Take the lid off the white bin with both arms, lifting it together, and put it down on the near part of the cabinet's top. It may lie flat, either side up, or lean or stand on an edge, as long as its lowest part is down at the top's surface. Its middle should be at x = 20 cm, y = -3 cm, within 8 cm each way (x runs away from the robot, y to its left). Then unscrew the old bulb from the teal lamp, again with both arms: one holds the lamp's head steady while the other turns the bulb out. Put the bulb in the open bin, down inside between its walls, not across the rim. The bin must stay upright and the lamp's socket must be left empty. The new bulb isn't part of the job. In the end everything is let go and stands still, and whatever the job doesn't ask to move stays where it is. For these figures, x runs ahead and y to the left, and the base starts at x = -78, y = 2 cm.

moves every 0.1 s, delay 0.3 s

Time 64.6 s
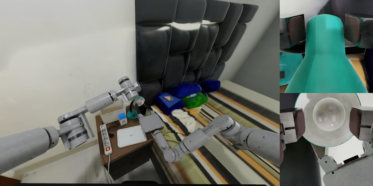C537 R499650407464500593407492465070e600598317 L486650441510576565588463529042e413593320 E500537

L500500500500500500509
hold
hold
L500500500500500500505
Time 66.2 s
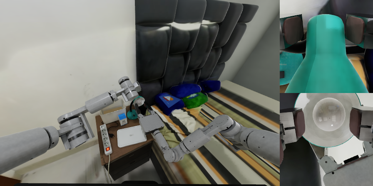C537 R499650407464500593407492465072e600598317 L486650441511576565588463529050e413593320 E500537

hold
L500500500500500500511
hold
L500500500500500500507
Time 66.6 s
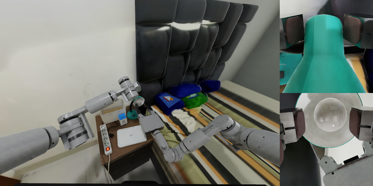C537 R499650407464500593407492465070e600598317 L486650441510576564588463529046e413593320 E500537

hold
hold
L500501500500500500507
hold
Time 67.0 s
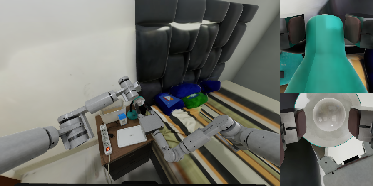C537 R499650407464500593407492465071e600598317 L486650441511576564588463529041e413593320 E500537

L500500500500500500511
hold
hold
hold
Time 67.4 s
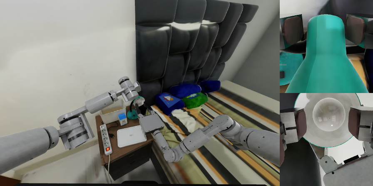C537 R499650407464500593407492465074e600598317 L486650441511576565588463529050e413593320 E500537

hold
L500500500500500500509
hold
L500500500500500500509
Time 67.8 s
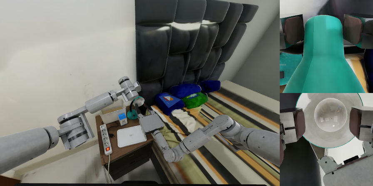C537 R499650407464500593407492465074e600598317 L486650441510576564588463529047e413593320 E500537

hold
hold
L501500500500500500506
hold
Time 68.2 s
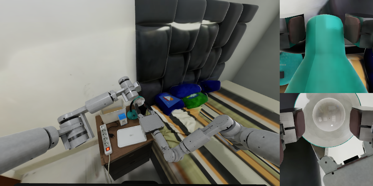C537 R499650407464500593407492465071e600598317 L486650441511576564588463529041e413593320 E500537

L500500500500500500512
hold
hold
hold
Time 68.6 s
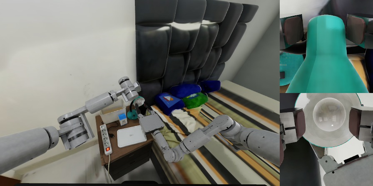C537 R499650407464500593407492465070e600598317 L486650441510576565588463529049e413593320 E500537

hold
L500501500500500500509
hold
L500500500500500500509
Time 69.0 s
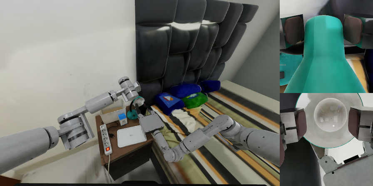C537 R499650407464500593407492465073e600598317 L486651441510576564588463529047e413593320 E500537

hold
hold
L500500500500500500505
hold
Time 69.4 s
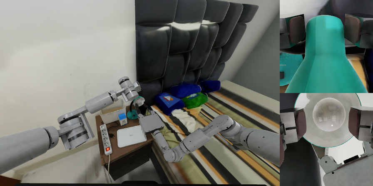C537 R499650407464500593407492465074e600598317 L486650441510576564588463529041e413593320 E500537

L500500500500500500511
hold
L500500500500500500508
hold
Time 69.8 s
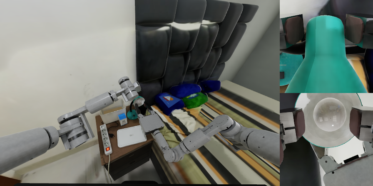C537 R499650407464500593407492465073e600598317 L486650441510576565588463529048e413593320 E500537

hold
L500500500500500500507
hold
L500500500500500500510
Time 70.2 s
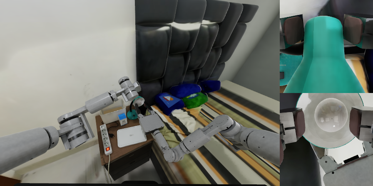C537 R499650407464500593407492465071e600598317 L486650441510576564588463529047e413593320 E500537

hold
hold
hold
hold
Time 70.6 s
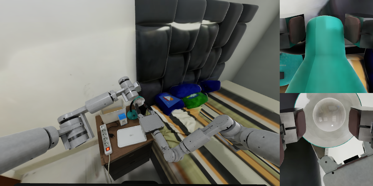C537 R499650407464500593407492465070e600598317 L486650441510576564588463529041e413593320 E500537

L500500500500500500511
hold
L500501500500500500508
hold
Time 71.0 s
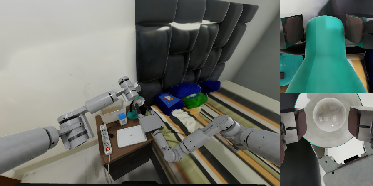C537 R499650407464500593407492465074e600598317 L486650441510576565588463529048e413593320 E500537

hold
L500500500500500500507
hold
L500500500500500500510
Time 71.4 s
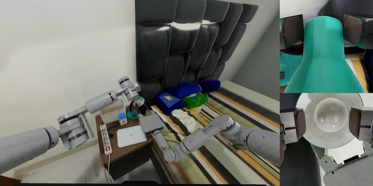C537 R499650407464500593407492465074e600598317 L486650441510576565588463529047e413593320 E500537

hold
hold
hold
hold
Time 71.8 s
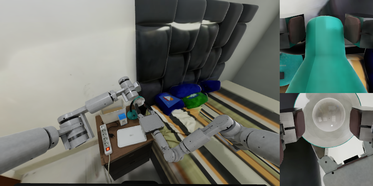C537 R499650407464500593407492465073e600598317 L486650441510576565588463529041e413593320 E500537

L500500500500500500510
hold
L500500500500500500509
hold
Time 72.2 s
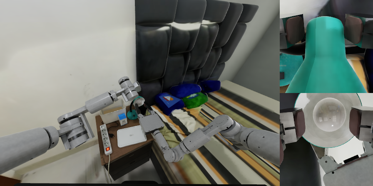C537 R499650407464500593407492465070e600598317 L486650441511576565588463529047e413593320 E500537

hold
hold
hold
L500500500500500500511
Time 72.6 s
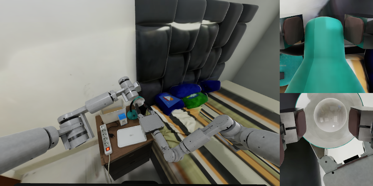C537 R499650407464500593407492465071e600598317 L486650441510576565588463529048e413593320 E500537

hold
R499500502 L500500500500500500508
R498500503
R497500504
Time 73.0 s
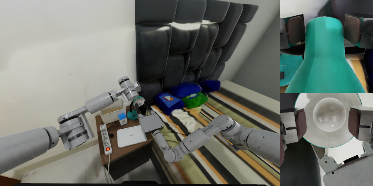C537 R499650407464500593407492465074e600598317 L486650441510576565588463529046e413593320 E500537

R496500505500501500500
R496500505
R497500503 L500500500500500500511
R498500504
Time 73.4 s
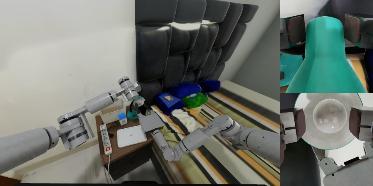C537 R498650409465500594407492465074e599598317 L486650441511576565588463529042e413593320 E500537

R498500504 L500500500500500500508
R498500504
R498500503500501500500
R499500503e499505498 L500501500500500500506
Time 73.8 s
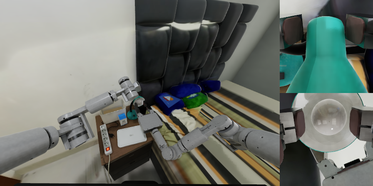C537 R497651410465501594406492465072e598599317 L486650441510576565588463529049e413593320 E500537

R498499502
R500500502 L500500500500500500511
R500500502
R499500502 L500500500500500500508
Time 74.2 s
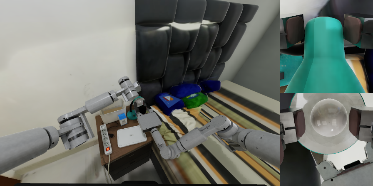C537 R496650411466500594406492466073e597599317 L486650441510576565588463529047e413593320 E500537

R499500502
R499500502
R499500503
hold
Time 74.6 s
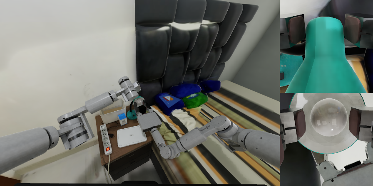C537 R496650412466500594406492466072e597599316 L485650442510576565588463530042e413593320 E500537

R500500501500500501485 L499500500500500500509
R500500502500500501486
R499500502500500500488 L500500500500500500511
R499500502500500500494
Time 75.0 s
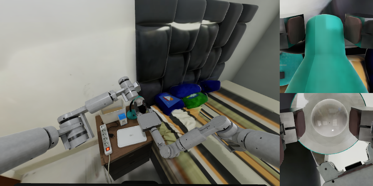C537 R495651413466500594406492466059e597599316 L485650442510575565588463530045e413593320 E500537

R499500502500500500508
hold
hold
L500500500500500500506
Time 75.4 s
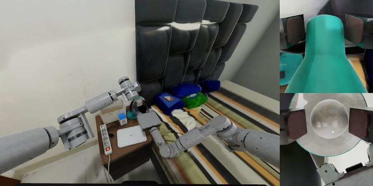C537 R496651414466500594406492466045e597599316 L486650441510575565588463529050e413593320 E500537

R500500501500500500507
L500500500500500500511
hold
hold
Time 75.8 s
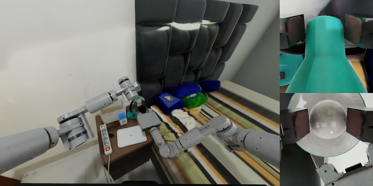C537 R495651414466501594406492466048e596599316 L485650442510575565588463530046e413593320 E500537

hold
hold
L500500500500500500506
hold
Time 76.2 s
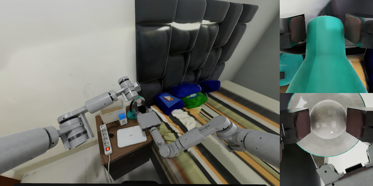C537 R495651413466500594406492466047e596599316 L485650442510575565588463530043e413593320 E500537

L499501500500500500511
hold
L500500500500500500508
hold
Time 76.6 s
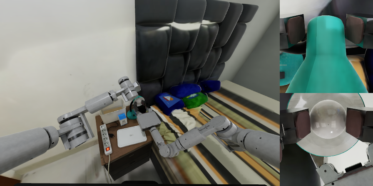C537 R495651413466501594406492466047e596599316 L485650442510575565588463529048e413593320 E500537

hold
L500500500500500500505
hold
L499501500500500500508
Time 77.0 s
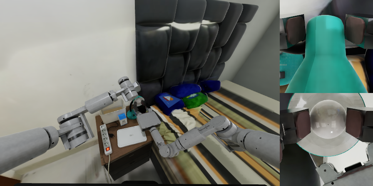C537 R495651413466501594406492466047e596599316 L485650442510575565588463529049e413593320 E500537

hold
L500500500500500500512
hold
L500500500500500500506
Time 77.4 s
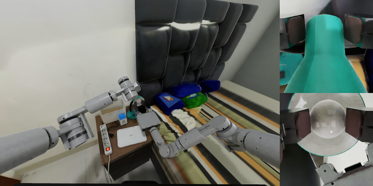C537 R495651413466501594406492466047e596599316 L485650442510575565588463530046e413593320 E500537

hold
hold
L500501500500500500505
hold
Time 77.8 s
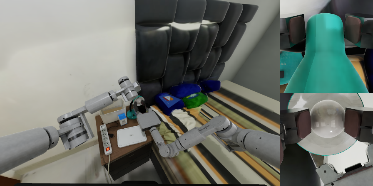C537 R495651413466501594406492466047e596600316 L485650442510575565588463530042e413593320 E500537

L500500500500500500509
hold
L500501500500500500510
hold
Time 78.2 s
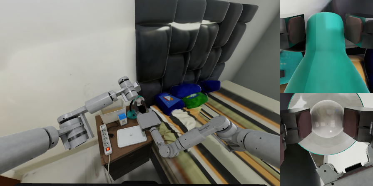C537 R495651413466501594406492466047e596600316 L485650442510575565588463530046e413593320 E500537

L500500500500500500507
hold
hold
hold
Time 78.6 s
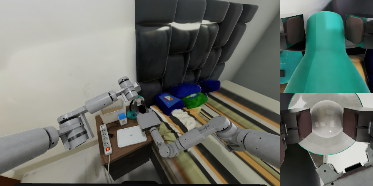C537 R495651413466501594406492466047e596600316 L485650442510575565588463530049e413593320 E500537

hold
L499501500500500500508
hold
L500500500500500500512
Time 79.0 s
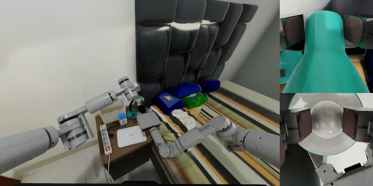C537 R495651413466501594406492466047e596600316 L485650442510575565588463529047e413593320 E500537

hold
L499500500500500500508
hold
L500501500500500500505
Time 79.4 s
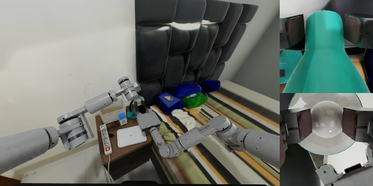C537 R495651413466501594406492466047e596600316 L485650442510575565588463529045e413593320 E500537

hold
hold
L499500500500500500506
hold
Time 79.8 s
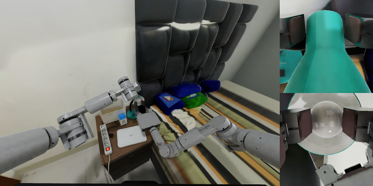C537 R495651413466501594406492466047e596600316 L485650442510575565588463529042e413593320 E500537

L500500500500500500511
hold
L500501500500500500509
hold
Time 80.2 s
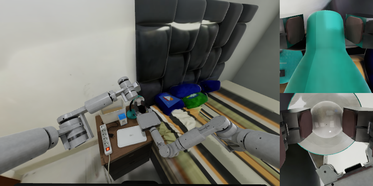C537 R495651413466501594406492466047e596600316 L485650442511575565588463529047e413593320 E500537

hold
hold
hold
L499500500500500500509
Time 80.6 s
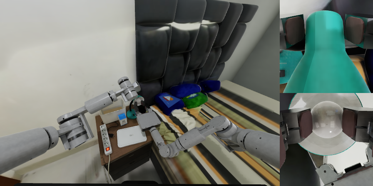C537 R495651413466501594406492466047e596600316 L485650442510575565588463529049e413593320 E500537

hold
L500501500500500500510
hold
L500500500500500500508
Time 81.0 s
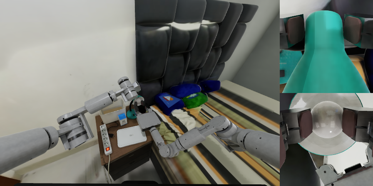C537 R495651413466501594406492466047e596600316 L485650442511575565588463529047e413593320 E500537

hold
hold
hold
hold
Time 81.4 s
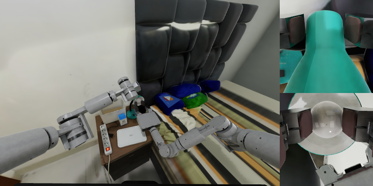C537 R495651413466501594406492466047e596600316 L485650442510575565588463529042e413593320 E500537

L500500500500500500508
hold
L500500500500500500509
hold
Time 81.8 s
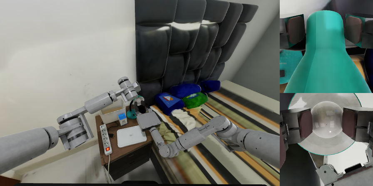C537 R495651413466501594406492466047e596600316 L485650442511575565588463529046e413593320 E500537

L500500500500500500508
hold
L500500500500500500506
hold
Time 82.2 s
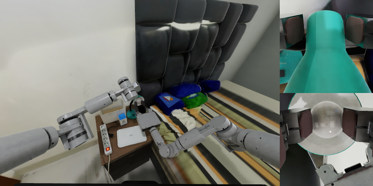C537 R495651413466501594406492466047e596600316 L485650442511575565588462529049e413593320 E500537

hold
L499501500499500500507
hold
L500500500500500500510
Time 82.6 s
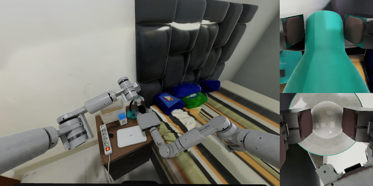C537 R495651413466501594406492466047e596600316 L485650442511575565588463529048e413593320 E500537

hold
L500501500500500500508
hold
hold
